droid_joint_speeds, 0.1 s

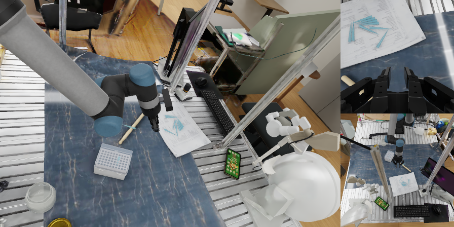R joints -195 -64 109 -161 -87 -7, 676 -28 113, 43 -6 -90, -13 -99 1, 25. Camera 325 -508 782, 46 56 -69, 89 -31 34

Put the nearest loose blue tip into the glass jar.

[0.47, 0.64, -0.64, -0.19, -0.85, 1.25, 0.70]
